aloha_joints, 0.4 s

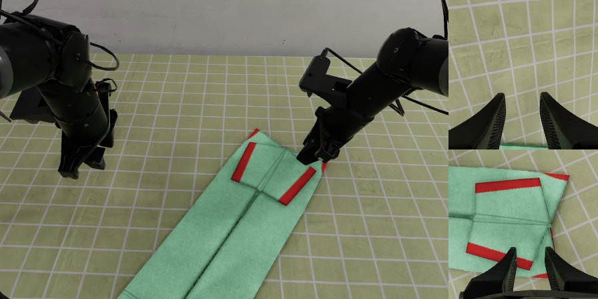R joints 12 124 -97 28 54 -67, 461 -120 53, 16 41 -90, 91 -42 -3, 32. L joints -12 107 -82 6 54 -98, 411 213 101, 26 3 -97, 95 -18 25, 32. Camera 21 30 514, 69 -1 -72, -1 -100 1
[-0.206, 1.869, -1.434, 0.102, 0.949, -1.708, 0.32, 0.205, 2.164, -1.687, 0.495, 0.939, -1.173, 0.32]

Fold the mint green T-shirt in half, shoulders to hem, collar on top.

[-0.206, 1.869, -1.434, 0.102, 0.949, -1.708, 0.33, 0.129, 2.209, -1.757, 0.579, 1.006, -1.338, 0.33]
